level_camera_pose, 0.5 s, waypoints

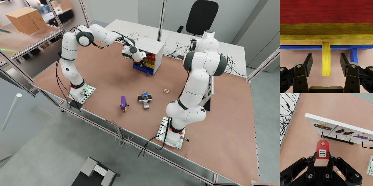R 603 814 927, 14 99 -6, -14 -4 -99, 48. L 24 927 1091, 24 87 44, 88 0 -48, 54. Camera 1069, 0 81 59, 100 0 0
R651703482514599494486496401048 L506732523524587544588500452054

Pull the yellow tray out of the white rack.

R659708487519598492464500407008 L505732523524587543588499453054
